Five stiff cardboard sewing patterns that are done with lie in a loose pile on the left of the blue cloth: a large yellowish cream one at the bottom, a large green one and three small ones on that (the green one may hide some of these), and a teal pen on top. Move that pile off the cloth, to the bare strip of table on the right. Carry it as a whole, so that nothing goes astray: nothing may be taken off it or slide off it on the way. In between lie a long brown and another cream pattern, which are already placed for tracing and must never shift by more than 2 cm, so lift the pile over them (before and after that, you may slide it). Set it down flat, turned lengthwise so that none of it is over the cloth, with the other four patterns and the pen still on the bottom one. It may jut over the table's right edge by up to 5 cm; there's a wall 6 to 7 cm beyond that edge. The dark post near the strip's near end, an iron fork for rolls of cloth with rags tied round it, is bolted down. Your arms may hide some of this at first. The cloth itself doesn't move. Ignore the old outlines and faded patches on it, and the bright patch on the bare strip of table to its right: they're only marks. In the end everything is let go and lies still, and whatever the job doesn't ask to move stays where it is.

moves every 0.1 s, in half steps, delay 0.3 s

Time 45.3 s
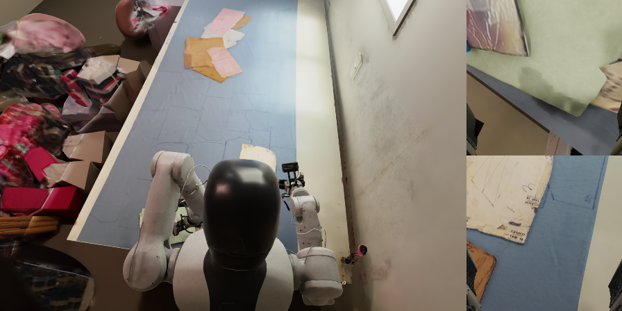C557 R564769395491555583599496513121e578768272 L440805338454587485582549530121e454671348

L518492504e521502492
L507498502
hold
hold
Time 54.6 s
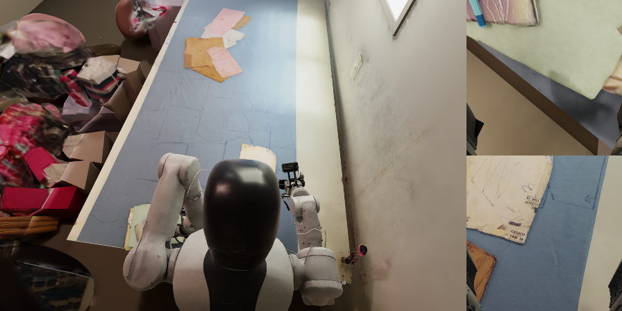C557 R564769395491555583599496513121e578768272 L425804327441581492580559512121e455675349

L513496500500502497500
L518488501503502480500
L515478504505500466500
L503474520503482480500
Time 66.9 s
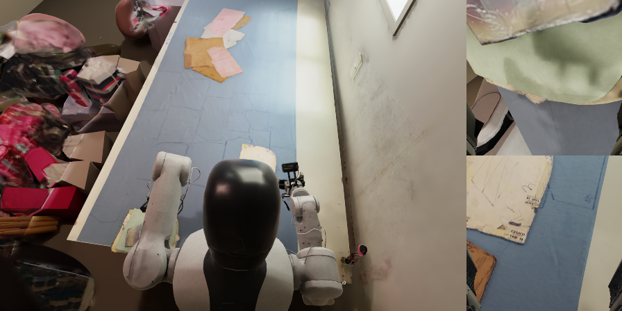C557 R564769395491555583599496513121e578768272 L417806341483587453528550582121e449677351

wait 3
L500496500498500501500
L500494503496500501500
L501494514
L499496528498500501500
L499498526
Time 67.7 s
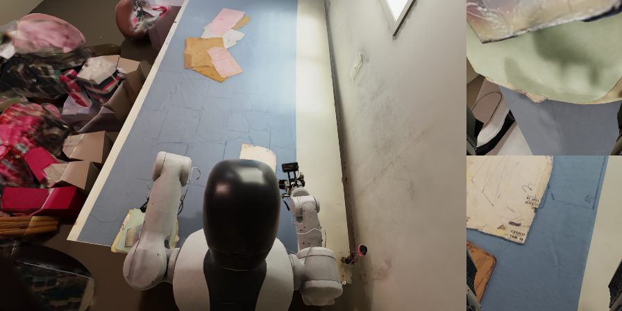C557 R564769395491555583599496513121e578768272 L417805339483585451528552581121e449677351

L498504521500500503500
L497504512
L498504507
L497500500
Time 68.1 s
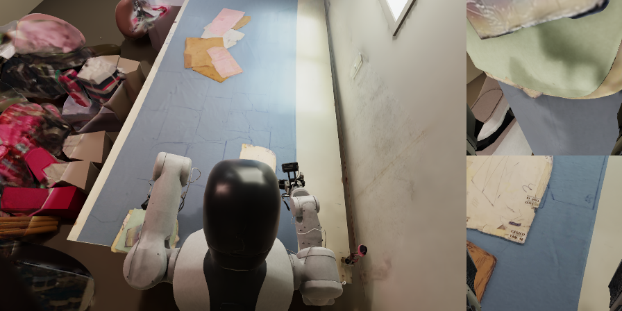C557 R564769395491555583599496513121e578768272 L418805343482584449527554580121e449678351

L498500494
L493500488500506500500
L491498482500508500500
L492498479500508500500
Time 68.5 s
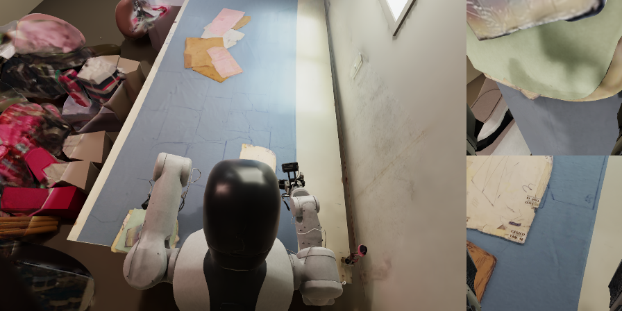C557 R564769395491555583599496513121e578768272 L418805343482584449527554580121e449679351

L493498480500508500500
L493500488500506500500
L493500488498506501500
L493500488498506501500
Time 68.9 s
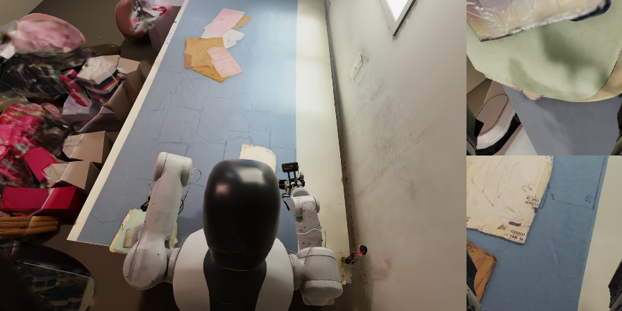C557 R564769395491555583599496513121e578768272 L416805339479585451532553578121e450678351

L495500486e487492500
L496500488500504500500e483492500
L498500487
L498500491
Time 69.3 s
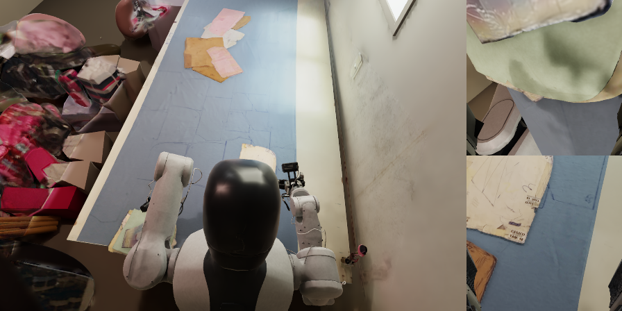C557 R564769395491555583599496513121e578768272 L415805338477584451535554577121e450677351

L499500496
hold
hold
L498500497
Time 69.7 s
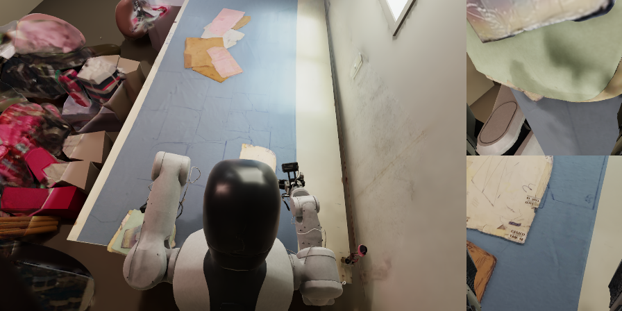C557 R564769395491555583599496513121e578768272 L415805336477584452536554576121e449676351

L498500494500502500500
L494500489500504500500
L494500485498506501500
L491500482498508501500
L491500477498508501500
L492500476498506501500
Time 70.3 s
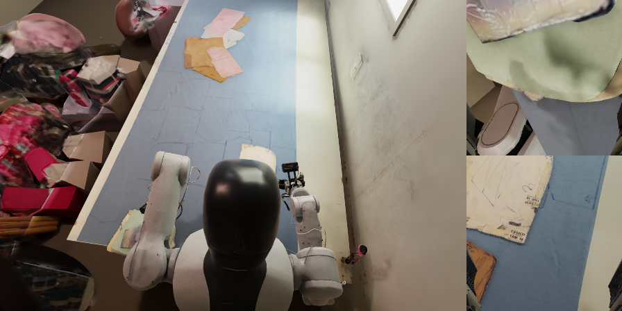C557 R564769395491555583599496513121e578768272 L414805335476585453538553576121e449676351

L500500500500500500500
L500500500500500500500
L505502514
L501500512
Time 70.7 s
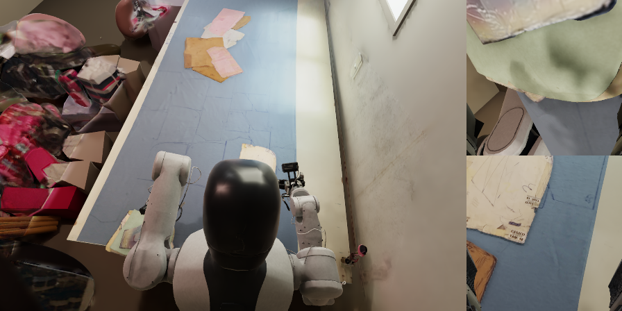C557 R564769395491555583599496513121e578768272 L413805333474584453540554574121e449675351

L501500512
L498500507
L498500507
L500494510503500500500
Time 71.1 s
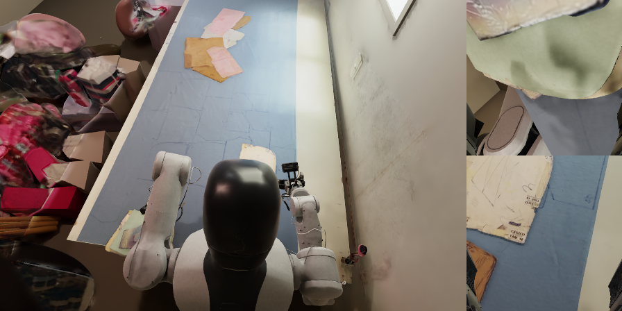C557 R564769395491555583599496513121e578768272 L414805334475585453540553574121e449675350

L502490513507500500500
L505480516517500492500
L505472516528502487500
L498476511518500491500
L495486504
L498496504
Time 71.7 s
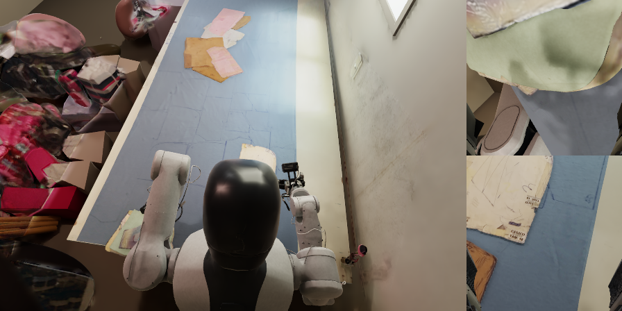C557 R564769395491555583599496513121e578768272 L416803336479591463544543579121e449671349

L498498504
L496498505
L498498504
hold
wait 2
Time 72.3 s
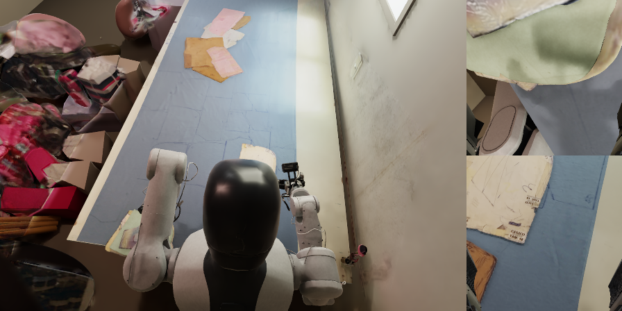C557 R564769395491555583599496513121e578768272 L415801336480591464543541580121e448667348

hold
L496498491511506492460
L494494482522512483460
L495490476526510481460
L498490484529508479465
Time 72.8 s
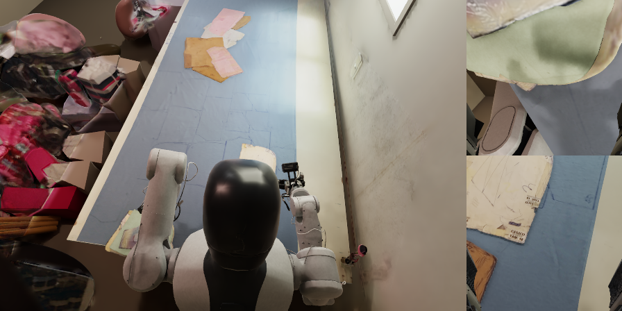C557 R564769395491555583599496513121e578768272 L415802337482593469547536581109e446665348

L500490490532506479476
L502490489531502482489
L504492489531500482500
L504494489532500479500
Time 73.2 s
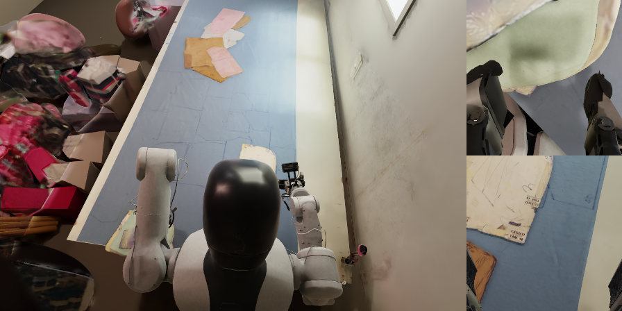C557 R564769395491555583599496513121e578768272 L415800335495600492557510582057e439661346

L503496488530498480500
L502498486530496480500
L505498486530494480500
L502498483529494481500e427550502
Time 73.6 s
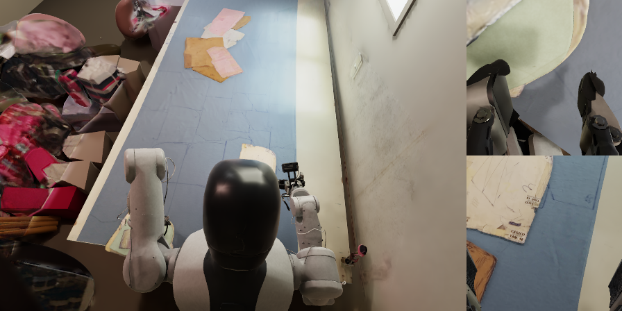C557 R564769395491555583599496513121e578768272 L417799336510598517557481580055e430663346

L504500482529494481500e390544482
L503500488530490480500
L500500487532488479500
L498500487532488479500e358546419
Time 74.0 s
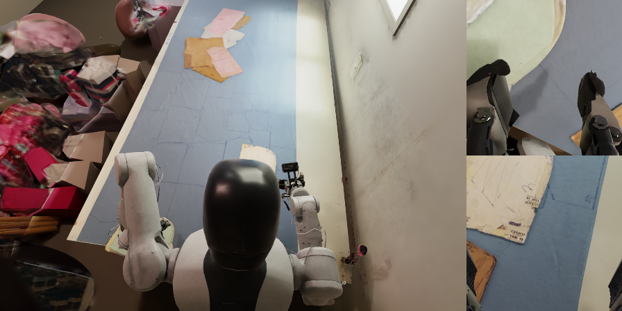C557 R564769395491555583599496513121e578768272 L419798335522591537552458574055e419670346

L496500485529484479500e360546395
L496500488530484480500
L492500483530482480500
L489502478530482480500e406554336
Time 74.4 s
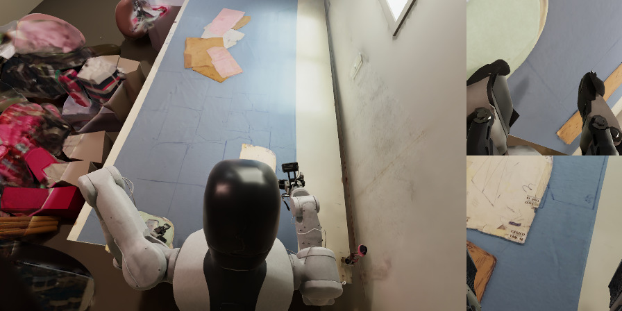C557 R564769395491555583599496513121e578768272 L420797333533573560538432563055e390680330

L485502469529478481500e425552314
L476500468529474481500
L468500454522470483500
L459502441519466486500
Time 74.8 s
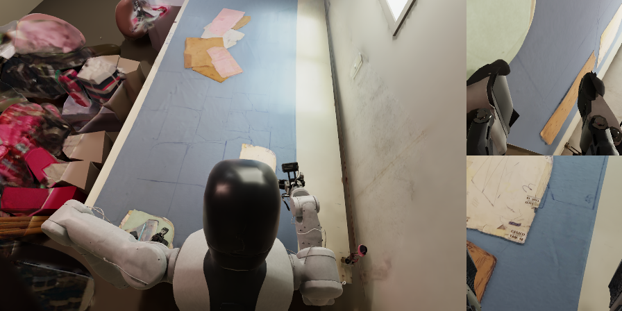C557 R564769395491555583599496513121e578768272 L420796330535556575523417551055e373689306

L458504434511468492500
L454506435503470498500
L455502436499472498500
L450502435496472501500e551476385
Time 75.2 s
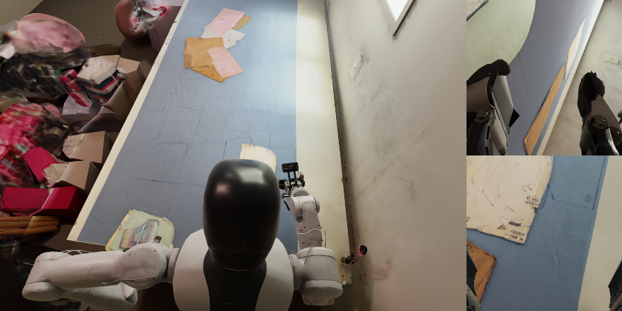C557 R564769395491555583599496513121e578768272 L415796321524539589503408539055e369697270

L448502437491474504500e544472418
L450502435489476506500
L471500457492486503500
L471502457491486504500
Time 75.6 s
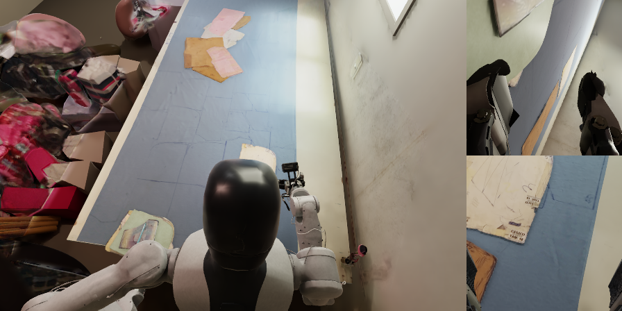C557 R564769395491555583599496513121e578768272 L405796307505540591494409541055e377695245

L460502450486482508500e533468461
L456502438483480508500e540462453
L473520457499488506500
L492542476515496504500
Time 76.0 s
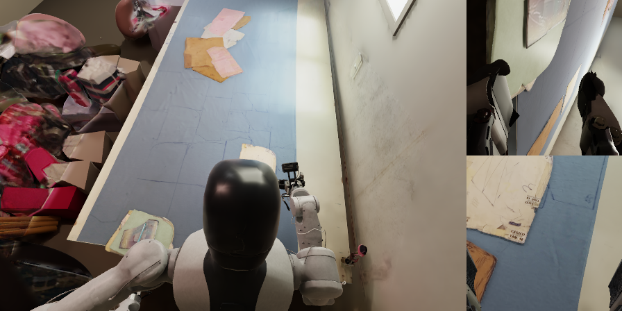C557 R564769395491555583599496513121e578768272 L398797298493547588493412547055e383692237

L502552489521498505500e601590415
L498552491521498505500
L489542506518496504500
L484534519516496505500e591582475
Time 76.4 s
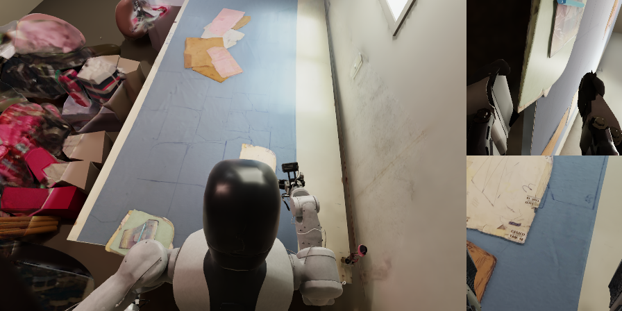C557 R564769395491555583599496513121e578768272 L396803291488542590493409541055e395698227

L487520537515498504500e563566491
L483512545512496503500
L487506552510498503500
L492506546506500501500
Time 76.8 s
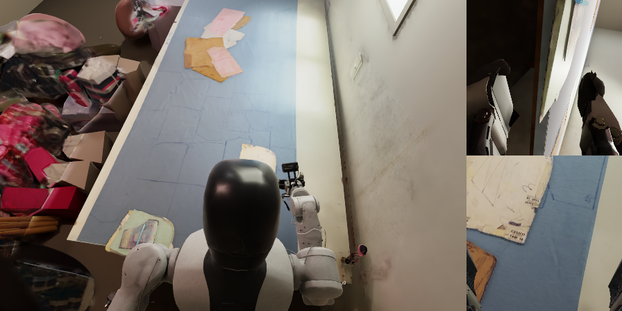C557 R564769395491555583599496513121e578768272 L395810294486531594494405531055e412713218

L495504536506500501500e531532502
L495502521e540524497
L492500516
L492500516
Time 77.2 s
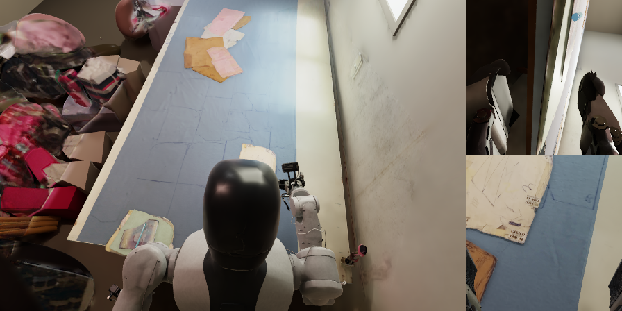C557 R564769395491555583599496513121e578768272 L393811302486527595495404526055e415719219

L496500518503500500500e524520502
L498500517e531524502
L494502515504498502500
L494500515
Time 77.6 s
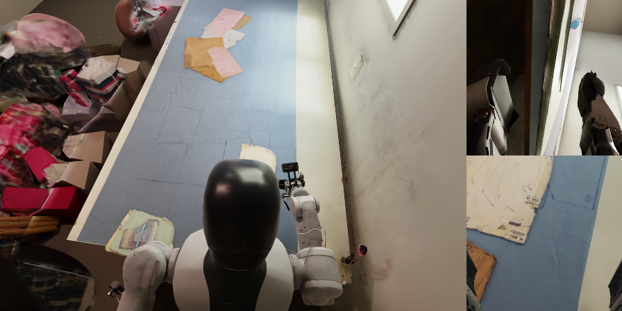C557 R564769395491555583599496513121e578768272 L393812306486525596495403525055e420723219

L498502514
L499500508e524516502
L499500506e524514502
L496498501
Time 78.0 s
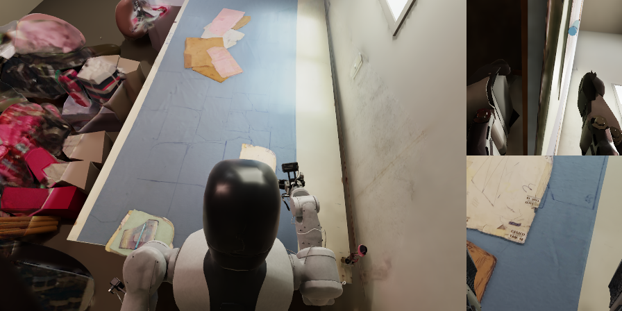C557 R564769395491555583599496513121e578768272 L392812309485524596496403523055e424726220

hold
hold
hold
R503492500 L500500500502500499460
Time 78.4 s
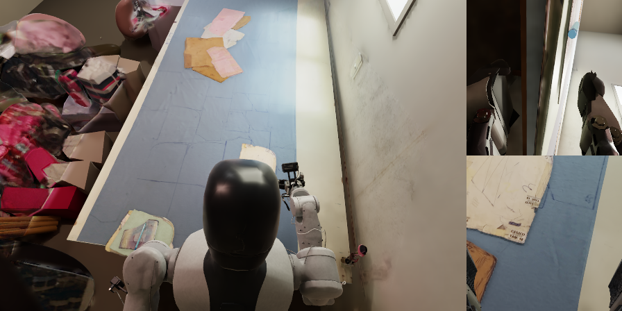C557 R564769395491555583599496513121e578768272 L392812310485523596496403523055e427728220

R504486502 L500500500502500499460
R508470504 L501492502508502501460
R512458506 L501484504514502502476e524522509
R516450508 L499478506517502502490e528528511
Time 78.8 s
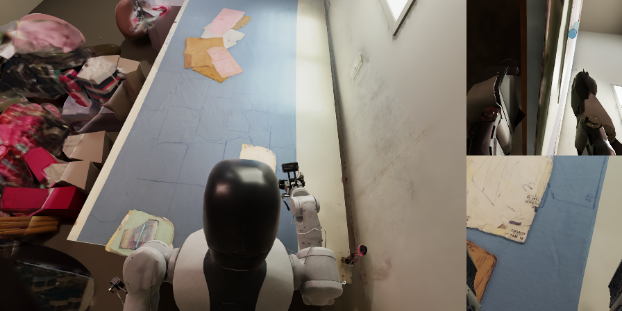C557 R564768395491555583599496513121e579768273 L391812310485523596496403523024e427729220

R516448508 L495470506522498503491
R516448505 L494460515521502505492
R516446508 L495458521517504502493
R516446508e533488535 L495448534511506502494e521506502
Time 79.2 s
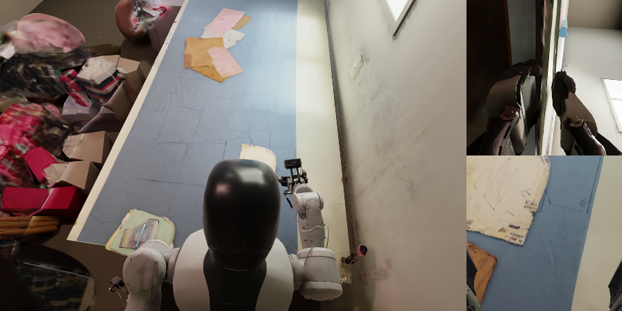C557 R566760396491556583599496513121e580767277 L392807311486510598498401510008e430731221

R516448508e542484533 L496448538506506501494e534506499
R514458505 L490452537506502501494
R511466504 L491462534
R507480502 L496480518
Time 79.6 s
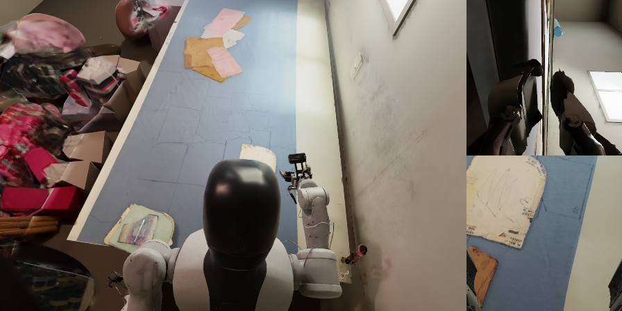C557 R569751397491555583599497513121e584766283 L391799316489504599499400504008e431732222

R504490502e520492503 L498490507e512506503
Re517494500 Le512508503
L498496501
L498496501
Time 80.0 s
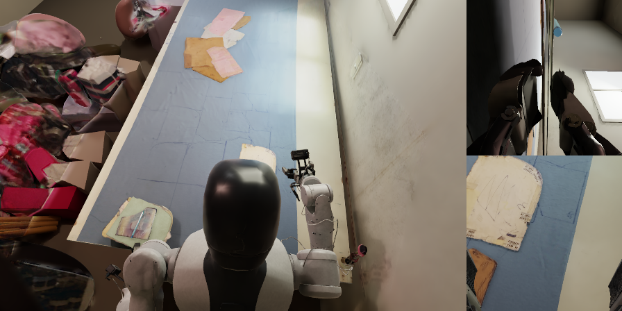C557 R570747397491555583599497513121e587764287 L391795320490503599499400503008e433732222

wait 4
L504496509501504502494
L510494520501508502494
L519492539500514500494
L526490548500520500494e491518514
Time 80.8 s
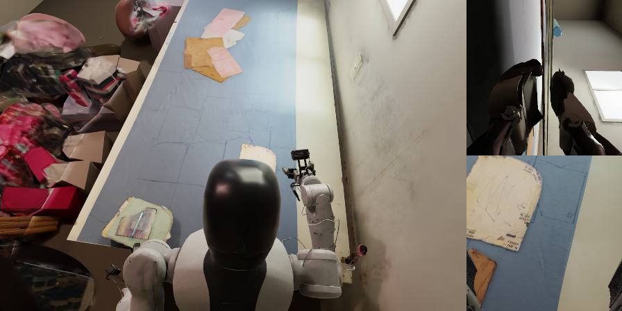C557 R570747397491555583599496513121e589764287 L390794320490502599499400502007e434733222

L536488558500524500494e488522517
L536488563500524500494
L534490549501520502494
L539492546503522500494
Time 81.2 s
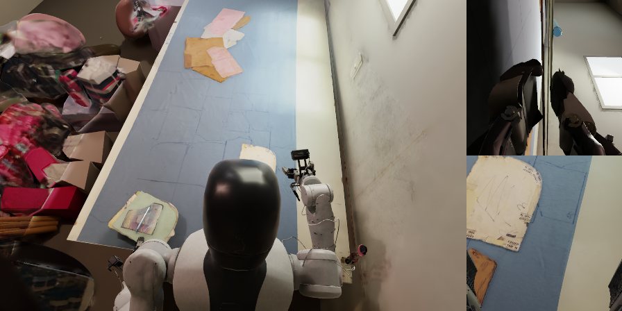C557 R570747397491555583599496513121e589764286 L396793329503503600499400503007e431736224

L549498549500524500494
L551496552500526500494
L557496547500526500494
L561498545500526500494
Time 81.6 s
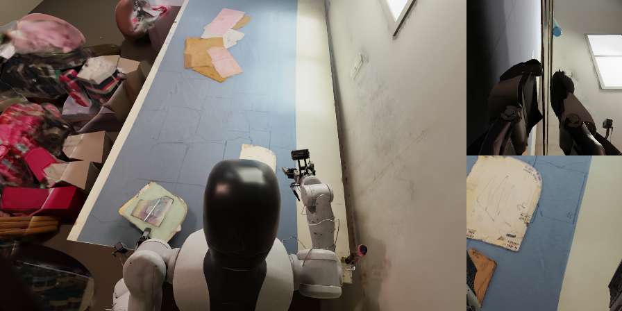C557 R570747397491555583599496513121e589764286 L404791339519502598500400502007e427739228

L563500541500526500494
L563500535500526500494
L567500533500526500494
L565500531500526500494
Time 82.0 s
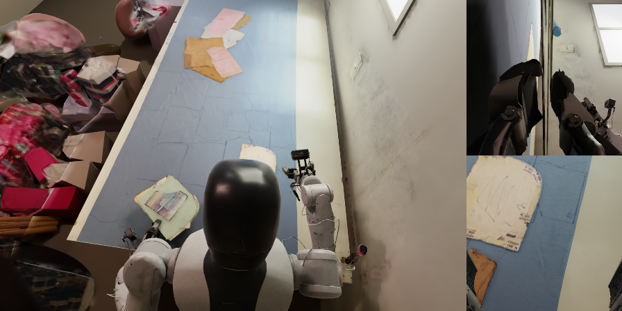C557 R570747397491555583599496513121e589764286 L415791348536502593501400502007e421742232

L567498527502526499494e466510528
L572500524500526500494e465510531
L570502520499526498494
L570500518499526498494
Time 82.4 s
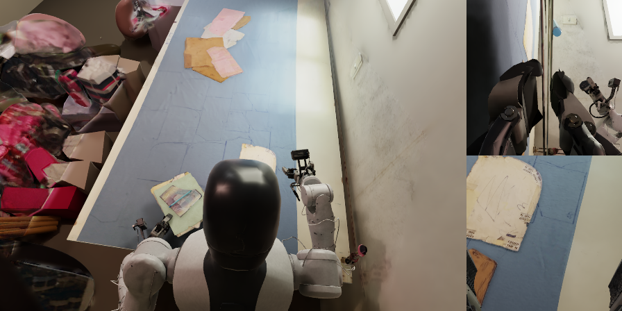C557 R570747397491555583599496513121e589764286 L427791353550502586501400502007e417745237

L574500515500526500494
L571500512500524500494
L572500509500526500494
L573500508500526500494e474510539
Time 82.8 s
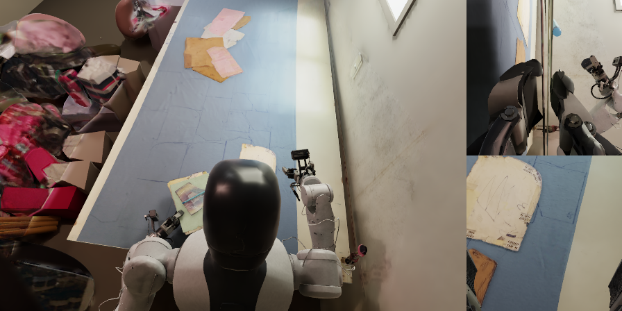C557 R570747397491555583599496513121e589764286 L441791356565502576501400502007e412747243

L570500508500526500494e475510541
L572502504500526500494
L576502501500526500494
L573502501500524500494
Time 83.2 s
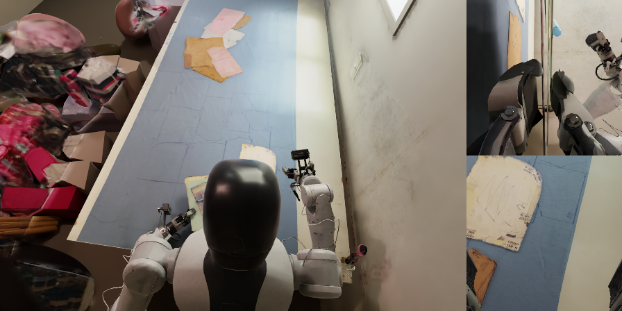C557 R570747397491555583599496513121e589764286 L457791358579502561501400502007e409751251

L566500501500524500494e489512543
L560500500500522500494e488510541
L550502497498518501494
L533502498498512501494
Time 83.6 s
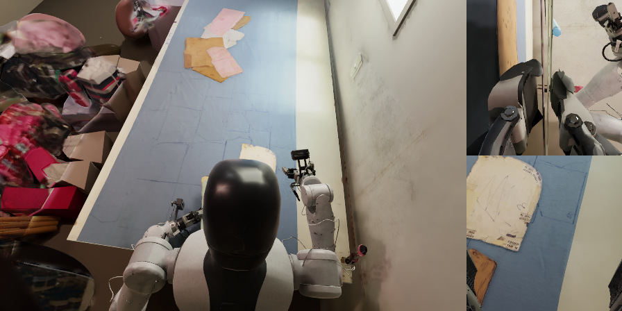C557 R570747397491555583599496513121e589764286 L471791358588502547501400501007e408754258

L526502498500510500494
L526502498500510500494
L526502498499508498494
L520500500499506498494
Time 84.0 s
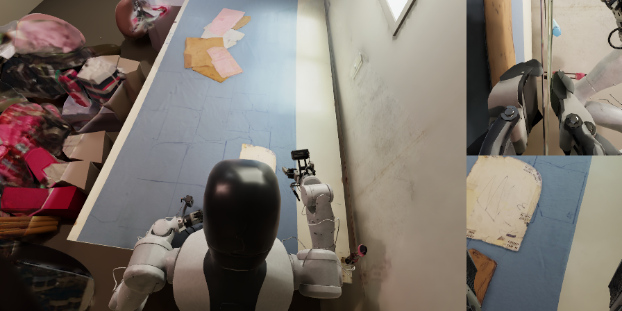C557 R570747397491555583599496513121e589764286 L479791357593502538502400501007e407755264

L517502500498506501494
L512502499
L513500498500504500494
L516500498
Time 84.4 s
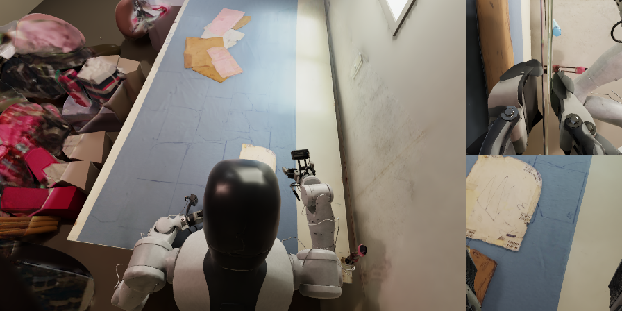C557 R570747397491555583599496513121e589764286 L483791357594503533502400502007e408756267

L517502500499504498494
L512502499
L504500499
hold
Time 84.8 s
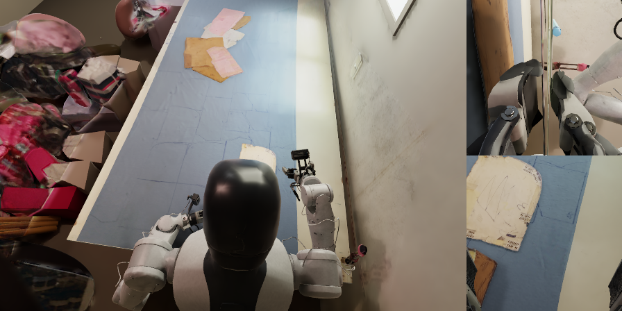C557 R570747397491555583599496513121e589764286 L485791357595503530502400501007e409757268

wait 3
L511500502
L520502503
L535500507
L547500510
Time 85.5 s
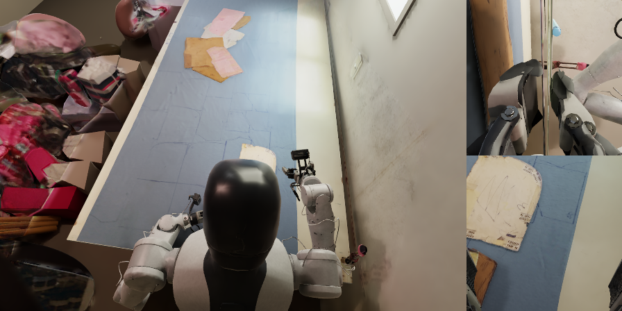C557 R570747397491555583599496513121e589764286 L486791357595502530502400502007e410758269

L563498511
L571498512
L549498509
L550498507e513508518
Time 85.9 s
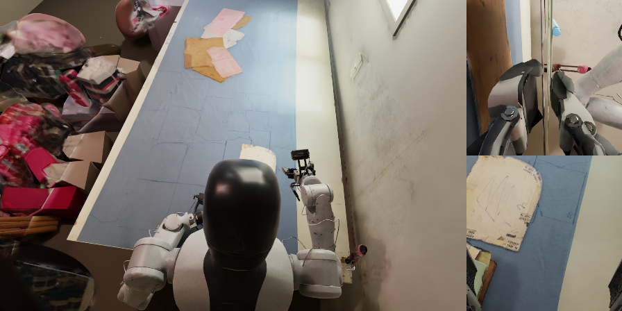C557 R570747397491555583599496513121e589764286 L495792358595503530502400502007e413759270

L562502509e518508521
L564500505
L562498506
L569500509
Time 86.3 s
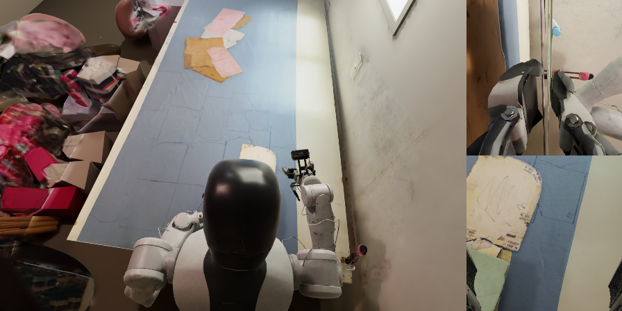C557 R570747397491555583599496513121e589764286 L507791360595503530502400502007e418761273

L564498505
L562498504
L566500506
L562498504
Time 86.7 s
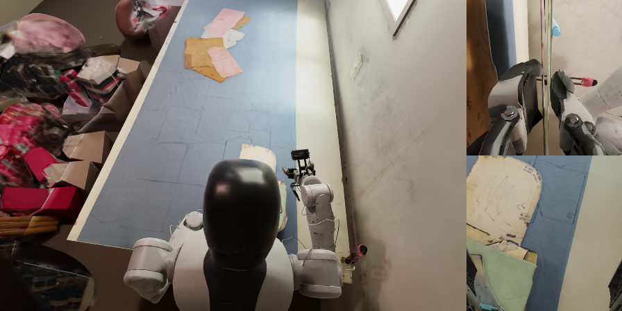C557 R570747397491555583599496513121e589764286 L518791361595502530502400502007e424763276

L563498501e524504522
L568502502e527504523
L563500498
L563498498
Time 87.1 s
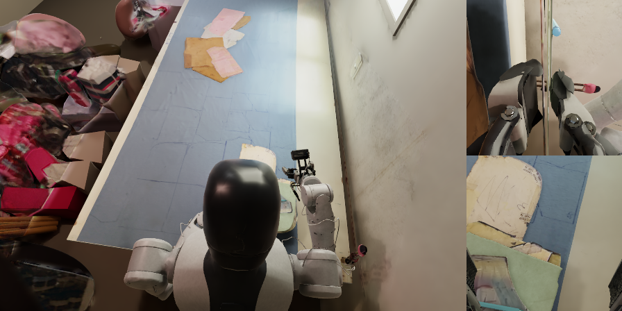C557 R570747397491555583599496513121e589764286 L531791362595502531502400502007e432765279

L569500499
L563498498
L563498498
L568502497
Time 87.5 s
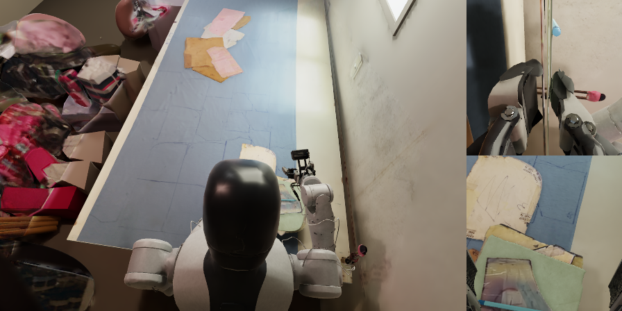C557 R570747397491555583599496513121e589764286 L545792362595502530502400502007e438765283

L562498494
L562500494501498502494
L570504493e532494526
L564500490e527494530
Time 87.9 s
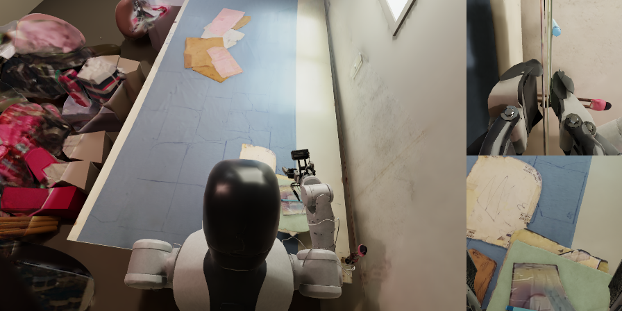C557 R570747397491555583599496513121e589764286 L557792361595502530502400502007e446765286

L562506489502502503494
L567510490502502506494
L552504489
Re500500500 L522500496e501496522
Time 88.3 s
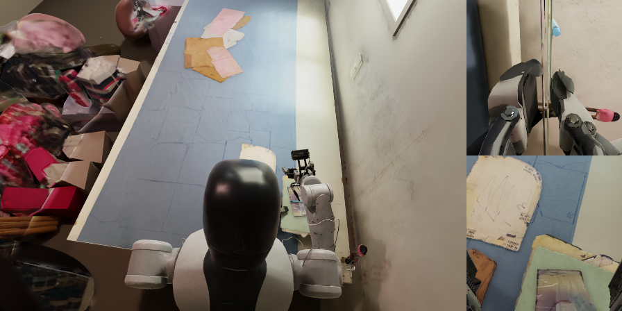C557 R570747397491555583599496513121e589764286 L569793360595504532504400502007e452763290

Re500500500 Le483500525
L525512494502500506494
Re500500500 L525510494e510494520
Re500500500 L515500494e500496520
